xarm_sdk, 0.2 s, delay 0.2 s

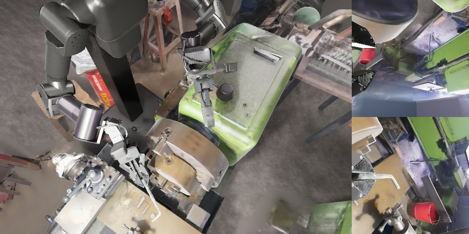R 481 -402 -24, 76 -27 -59, -42 -90 -14, 10. L 550 -110 138, 69 -55 -47, 32 -35 88, 39. Camera 661 -423 833, -28 33 -90, 76 65 0
right.set_servo_cartesian([481.4, -401.7, -24.3, -166.7, -52.6, -35.7])
right.set_gripper_position(83)
left.set_servo_cartesian([550.0, -110.3, 137.6, 118.0, -3.7, 49.8])
left.set_gripper_position(323)

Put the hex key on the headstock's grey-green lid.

right.set_servo_cartesian([463.1, -379.4, 9.3, -173.6, -61.4, -25.1])
right.set_gripper_position(0)
left.set_servo_cartesian([535.5, -134.4, 141.6, 116.4, -9.4, 44.6])
left.set_gripper_position(330)
